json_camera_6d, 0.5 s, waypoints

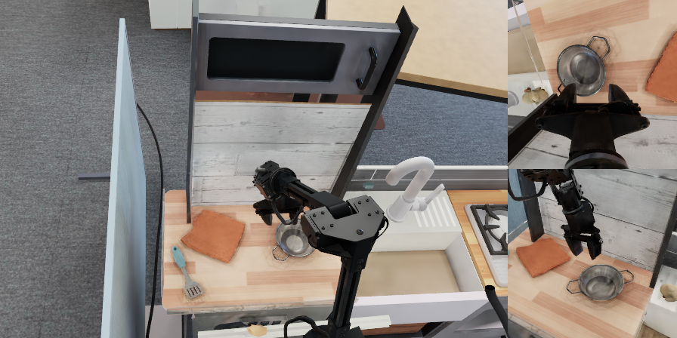R 58 103 977, 21 60 77, -97 6 22, 46. Camera 913, 13 -60 -79
{"arm": {"position": [0.058, 0.103, 0.977], "rotation": [-0.083, 0.798, -0.597, -0.974, 0.061, 0.216], "gripper": 0.046}}

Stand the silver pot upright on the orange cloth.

{"arm": {"position": [0.051, 0.116, 0.990], "rotation": [-0.218, 0.760, -0.613, -0.942, 0.002, 0.337], "gripper": 0.040}}
